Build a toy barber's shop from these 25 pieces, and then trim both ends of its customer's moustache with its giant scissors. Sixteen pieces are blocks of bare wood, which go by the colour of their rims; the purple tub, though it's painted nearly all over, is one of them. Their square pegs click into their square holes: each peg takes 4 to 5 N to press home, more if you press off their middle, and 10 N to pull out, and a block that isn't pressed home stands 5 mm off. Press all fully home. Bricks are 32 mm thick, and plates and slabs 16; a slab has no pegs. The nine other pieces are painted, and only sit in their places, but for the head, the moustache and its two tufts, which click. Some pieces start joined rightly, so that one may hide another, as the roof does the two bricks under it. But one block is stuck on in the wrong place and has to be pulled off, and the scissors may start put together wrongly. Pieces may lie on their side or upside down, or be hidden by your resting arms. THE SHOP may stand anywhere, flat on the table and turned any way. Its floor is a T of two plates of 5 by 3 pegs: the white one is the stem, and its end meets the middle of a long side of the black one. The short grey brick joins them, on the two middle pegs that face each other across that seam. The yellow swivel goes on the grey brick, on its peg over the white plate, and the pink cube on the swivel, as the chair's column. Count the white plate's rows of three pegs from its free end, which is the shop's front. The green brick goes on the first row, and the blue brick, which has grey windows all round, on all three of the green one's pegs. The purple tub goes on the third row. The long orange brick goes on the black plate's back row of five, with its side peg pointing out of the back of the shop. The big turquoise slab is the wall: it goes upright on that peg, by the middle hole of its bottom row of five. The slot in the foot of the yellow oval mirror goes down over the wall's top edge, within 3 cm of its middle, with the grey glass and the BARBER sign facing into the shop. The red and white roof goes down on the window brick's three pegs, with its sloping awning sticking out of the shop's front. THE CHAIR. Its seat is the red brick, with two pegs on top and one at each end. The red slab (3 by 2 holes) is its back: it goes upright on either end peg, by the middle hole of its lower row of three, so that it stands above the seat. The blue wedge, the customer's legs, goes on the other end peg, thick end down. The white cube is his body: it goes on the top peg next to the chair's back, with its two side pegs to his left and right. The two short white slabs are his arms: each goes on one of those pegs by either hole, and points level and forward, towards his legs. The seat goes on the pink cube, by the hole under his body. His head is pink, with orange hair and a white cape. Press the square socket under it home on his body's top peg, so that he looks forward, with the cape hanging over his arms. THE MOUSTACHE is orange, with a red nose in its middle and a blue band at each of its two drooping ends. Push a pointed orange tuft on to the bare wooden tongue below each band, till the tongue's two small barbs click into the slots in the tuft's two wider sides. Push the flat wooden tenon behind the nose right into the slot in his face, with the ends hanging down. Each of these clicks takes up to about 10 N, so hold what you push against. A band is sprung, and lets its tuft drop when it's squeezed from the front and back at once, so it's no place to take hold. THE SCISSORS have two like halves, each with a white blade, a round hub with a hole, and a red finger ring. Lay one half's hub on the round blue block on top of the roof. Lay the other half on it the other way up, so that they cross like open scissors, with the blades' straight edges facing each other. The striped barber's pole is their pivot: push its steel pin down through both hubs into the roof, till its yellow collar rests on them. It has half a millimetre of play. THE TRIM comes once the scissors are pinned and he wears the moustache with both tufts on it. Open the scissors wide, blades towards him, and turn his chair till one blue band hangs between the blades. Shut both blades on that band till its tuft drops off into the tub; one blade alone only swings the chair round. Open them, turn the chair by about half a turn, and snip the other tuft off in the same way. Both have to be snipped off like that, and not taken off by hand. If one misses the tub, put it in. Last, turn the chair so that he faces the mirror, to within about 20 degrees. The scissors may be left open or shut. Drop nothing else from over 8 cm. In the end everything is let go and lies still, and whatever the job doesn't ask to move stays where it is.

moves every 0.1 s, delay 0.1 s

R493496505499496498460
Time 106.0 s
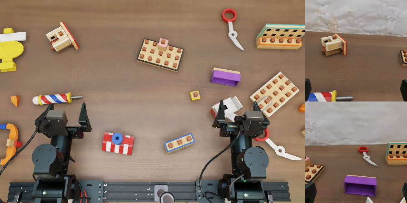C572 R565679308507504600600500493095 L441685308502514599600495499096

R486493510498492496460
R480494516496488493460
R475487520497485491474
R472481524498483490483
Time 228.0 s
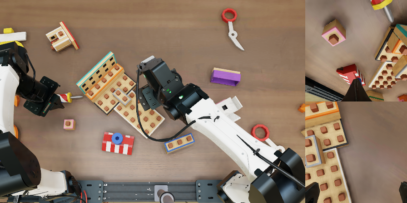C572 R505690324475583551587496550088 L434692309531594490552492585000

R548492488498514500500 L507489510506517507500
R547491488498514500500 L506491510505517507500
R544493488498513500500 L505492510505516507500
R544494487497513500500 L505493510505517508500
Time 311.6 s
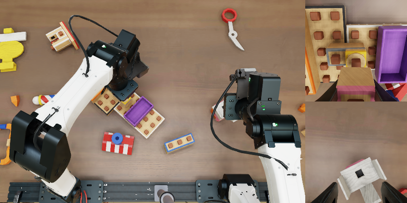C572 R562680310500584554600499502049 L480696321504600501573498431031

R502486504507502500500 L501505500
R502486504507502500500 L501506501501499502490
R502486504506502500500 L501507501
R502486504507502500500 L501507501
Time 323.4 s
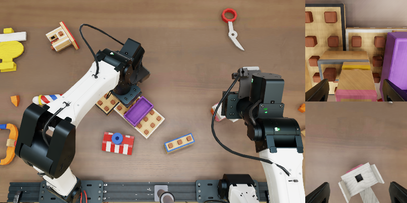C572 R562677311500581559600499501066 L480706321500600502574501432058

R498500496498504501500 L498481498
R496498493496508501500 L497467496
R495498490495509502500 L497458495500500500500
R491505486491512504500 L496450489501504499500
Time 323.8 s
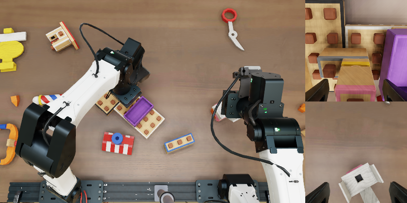C572 R562676312502580560600499498066 L480705320499600500574501433058

R490513483488515506500 L494447479501507499500
R491515484488513505500 L493455477501508499500
R492517484487515505500 L493463468501512499500
R492516483487516506500 L492473461500515500500
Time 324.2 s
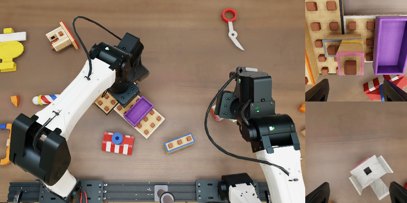C572 R558675309503583555599503489066 L479695317499600500572501431058

R491515483488515506500 L491480456500517500500
R490517481487517506500 L491489453500519500500
R488517480486518507500 L493496454502521499500
R490516483487516505500 L495498465503517498500
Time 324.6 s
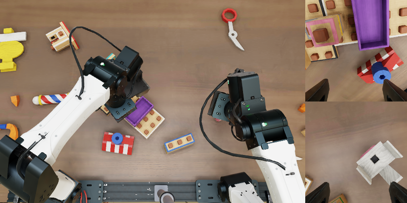C572 R554678306504588547596509474066 L477691304498600499560500420058

R488516481486516507500 L496505471503516497500
R485516479485517508500 L496511475504515497500
R486515480486514508500 L497512477503513498500
R484516478484516508500 L499512479503513497500
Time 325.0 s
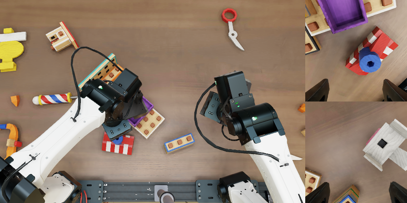C572 R550682303503592538590514460066 L475696292497600497547499412058

R484517476483518509500 L501513483504511495500
R482523471480520508500 L500515488504509496500
R483528466478522508500 L502515495504506496500
R483527467478522508500 L505506503505504496500
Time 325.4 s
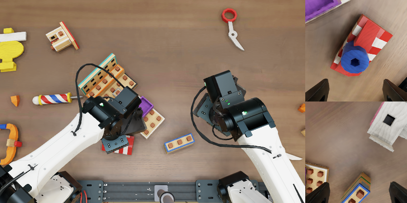C572 R544685299499596527581517444066 L473703285496600497538499408058

R484527467478523508500 L505500505504503496500
R482526471479522509500 L504495504504502496500
R479525475481522510500 L502494503503502497500
R480525474480522509500 L501494501502502498500
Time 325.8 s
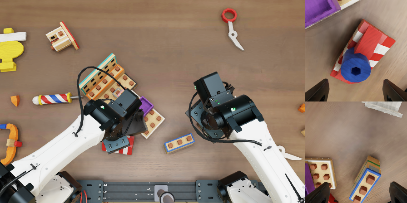C572 R538690295492599515566516427066 L474705286498600499537500407058

R480524472480521509500 L500494500502502498500
R483523471479520508500 L500494500502502498500
R484522470479519507500 L500494500502502498500
R490517476483514504500 L500494500502502498500
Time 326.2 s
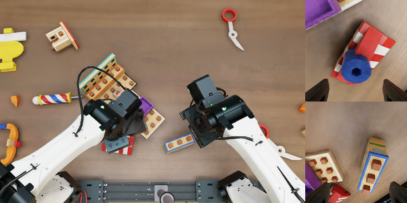C572 R532694291484599506551513415066 L474705286498600499537500407058

R491518477485511503500 L500494500502502498500
R493518479487509502500 L500495500
R494519478487508501500 L500496500
R497518480488505500500
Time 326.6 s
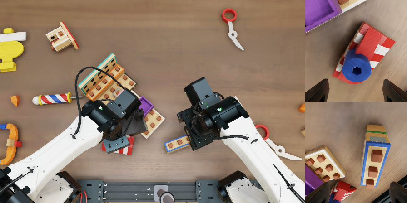C572 R528697288478597500538508408066 L474704286500600501536501407058

R499518482490503499500
R500519483491501498500
R501519483491501498500
R501519483492500498500
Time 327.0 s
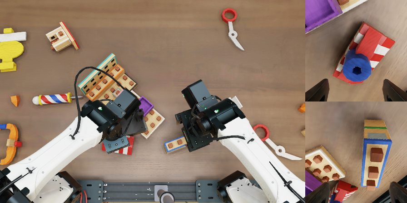C572 R526700287476597498535507407066 L474704286500600502536501407058

R502517483492500497500
R503514484492500497500
R504511485492500497500
R505511484492500497500
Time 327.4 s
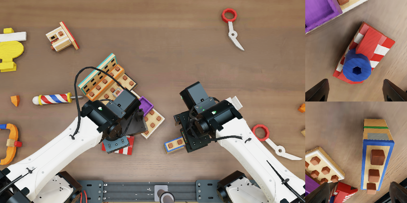C572 R525702287475597498534507406066 L474704286500600502535501407058

R505511483492500497500
R505511483492499497500
R506511483492499497500
R506511483491499497500
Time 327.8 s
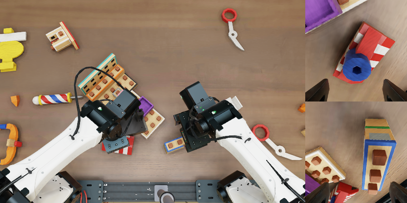C572 R525702287475597498534507406066 L474704286500600501535501407058

R506511483491499497500
R506511482491499497500
R506510483492499496500
R506510483492499496500
R506510483492499496500
R506510483492499496500
R505516482492499496500 L500509499499500500514
R504521481492499496500 L500518499499500500514
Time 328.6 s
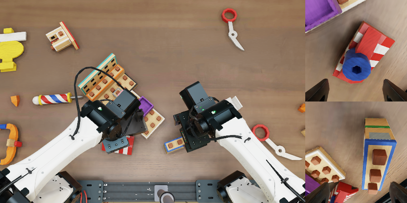C572 R525702287475597498534507406066 L474704286500600501535501407062

R505527479491499496500 L500524500500500500507
R505527479490499495500 L503524503
R505524480491499496500 L505521506
R503522482492499496500 L505516507
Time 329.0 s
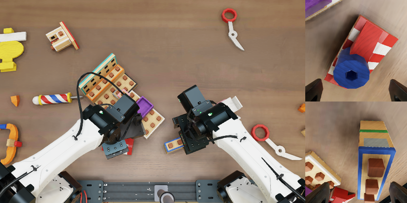C572 R525706286476597496535505406066 L473709284498600500535500406072

R503521484493500497500 L505512507
R502520485493500497500 L505510506
R503519485494500497500 L504510505
R504517485494500496500 L503508504
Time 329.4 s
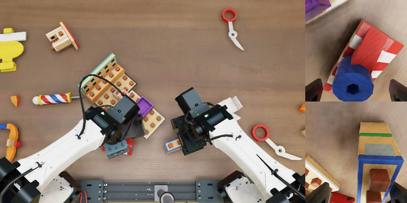C572 R524710286475597496535505406066 L473713285500600501535501406072

R504517485494500496500 L502506504
R503517486494500496500 L502505503
R504516486494500496500 L502504503
R506514485493500496500 L502504502
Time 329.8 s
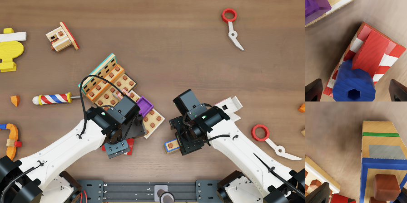C572 R522712286475597497535506406066 L474714285500600501535501406072

R508512485493500496500 L502504502
R508512484493499496500 L502504502
R508512484493499496500 L501504502
R508512484493499496500 L501504502
R508512484493500496500 L501504502
R508512484493500496500 L502504502
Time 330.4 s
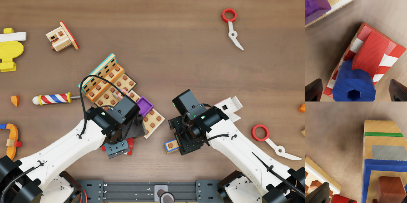C572 R522713286475597497535506406066 L474714285500600501535501406072

R507509486494500496500 L502504502
R506507488495499497500 L501503502
R506506488495499497500 L501502502
R506506488495499497500 L501502501
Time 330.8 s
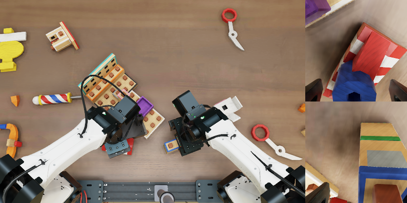C572 R522714285475597496535505406066 L474714285500600501535501406072

R506506488495500497500 L501502501
R506506488495500497500 L501502501
R506506488495500497500 L501502501
R506506488495499497500 L501502501
R506506488495499497500 L501502501
R506506489495499497500
R505505490495499497500
R505505490495500497500
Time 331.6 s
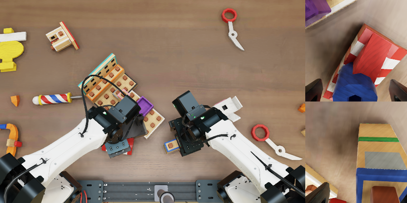C572 R523714285475597495535504406066 L474715286500600501535501406072

R505504490496500497500
R505504490496499497500
R505504490496499497500
R505504490496499498500
R505504490496499498500
R505504490496500497500
R505504491496500497500
R505504491496499497500
R505503491496499498500
R505503490496499498500
R505504490496500498500
R505504491496500497500
R505504491496500497500
R505503491496499498500
R505503491496499498500
R505503491496499498500
R505503491496500498500
R505503491496500498500
R505503491496500498500
R505503491496499498500
R506504488495499497500
R508506485494499496500
